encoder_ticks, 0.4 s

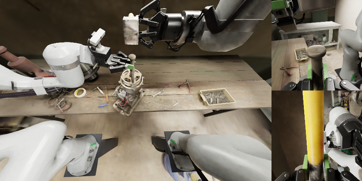R joints 0 -28 11 -138 99 98 -12, 398 -11 571, 3 100 1, -13 1 -99, 28. L joints -98 -58 67 -144 -47 139 107, 350 -9 445, -25 -97 -5, -97 25 1, 19. Camera 68 -19 697, 49 -1 -87, -3 -100 0
2044,1729,2170,481,3170,3166,1913,28,932,1389,2813,406,1514,3627,3268,19

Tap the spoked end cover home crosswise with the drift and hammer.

2044,1721,2171,476,3171,3171,1921,0,927,1378,2812,406,1515,3632,3268,0
